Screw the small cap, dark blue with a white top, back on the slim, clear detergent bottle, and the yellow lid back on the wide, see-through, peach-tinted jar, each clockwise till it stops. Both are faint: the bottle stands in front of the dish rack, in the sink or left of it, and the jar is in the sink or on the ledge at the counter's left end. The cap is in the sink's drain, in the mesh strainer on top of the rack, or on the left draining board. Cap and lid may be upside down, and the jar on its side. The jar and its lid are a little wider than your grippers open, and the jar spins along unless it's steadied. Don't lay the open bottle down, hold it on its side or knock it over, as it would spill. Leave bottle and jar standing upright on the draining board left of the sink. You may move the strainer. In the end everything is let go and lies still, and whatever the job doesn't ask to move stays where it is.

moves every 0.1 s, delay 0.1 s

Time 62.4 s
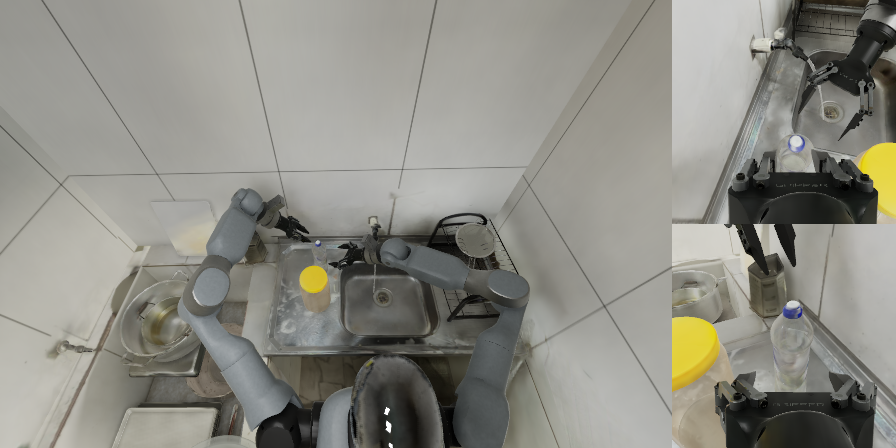C550 R491753415426557536544499590088e619689338 L471730420561578514522500402042e417659322

done
